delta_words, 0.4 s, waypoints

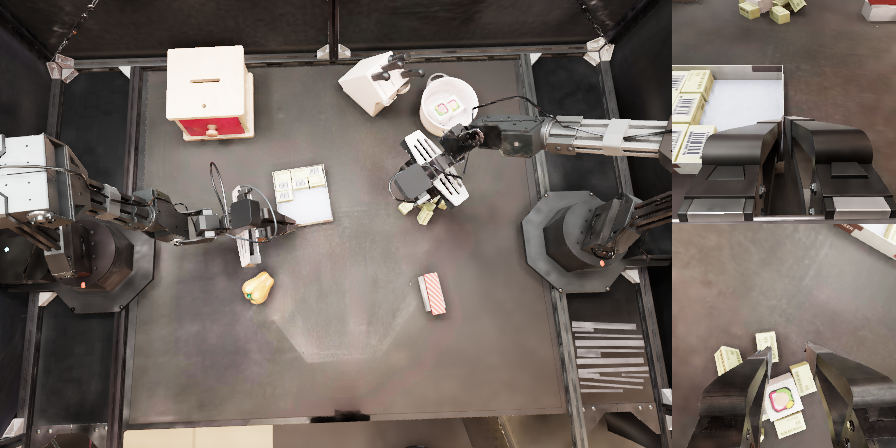R 139 854 253, -42 89 -20, -59 -11 80, 27. L -88 890 196, 90 42 14, 15 -1 -99, 1. Camera 917, 0 98 22, 100 0 0

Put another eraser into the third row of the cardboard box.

R right 19 down 7 near 4 tipnear 1 ccw 2 tipright 1 close 1 L right 0 tipaway 0 close 1
